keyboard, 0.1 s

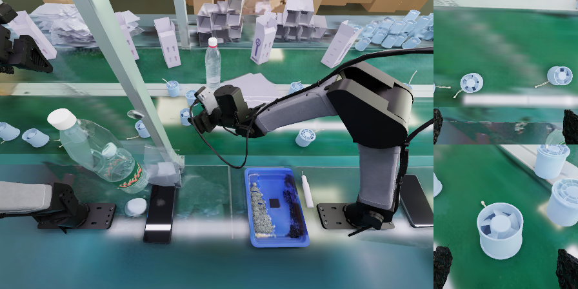R -68 482 425, -72 45 52, 59 0 81, 80. L -439 250 360, 2 90 44, 100 -2 0, 94. Camera 556, 0 85 52, 100 0 0

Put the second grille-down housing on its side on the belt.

R> a5 f4 w2 x1
